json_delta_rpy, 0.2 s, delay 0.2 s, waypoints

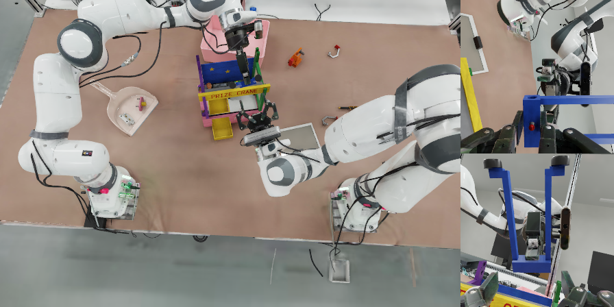R 265 -48 329, 92 31 23, 25 -93 26, 75. L 324 -26 346, -82 -30 -49, -54 9 84, 20. Camera -207 10 1090, 32 1 -95, 5 -100 1

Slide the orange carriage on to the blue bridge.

{"right": {"position": {"x": 36.2, "y": -65.6, "z": 17.4}, "rotation": {"roll": -4.4, "pitch": 10.5, "yaw": 2.9}}, "left": {"position": {"x": 0.1, "y": -0.2, "z": 0.1}, "rotation": {"roll": -0.1, "pitch": 0.2, "yaw": -0.2}, "grip": 0.00}}
